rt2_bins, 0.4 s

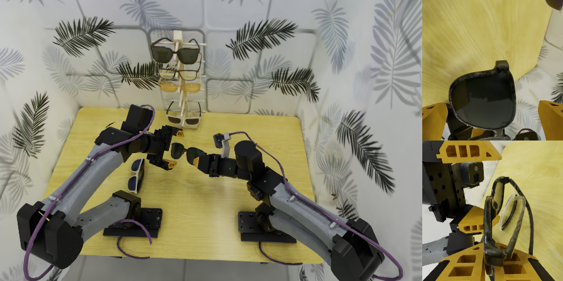R 144 9 178, 28 92 -27, 40 -37 -84, 4. L 194 81 167, 30 -59 -75, 83 -23 51, 81. Camera -195 -49 871, 52 2 -86, 4 -100 0

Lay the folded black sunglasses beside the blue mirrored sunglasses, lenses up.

0 128 128 128 128 128 128 255 128 128 128 129 128 129 31
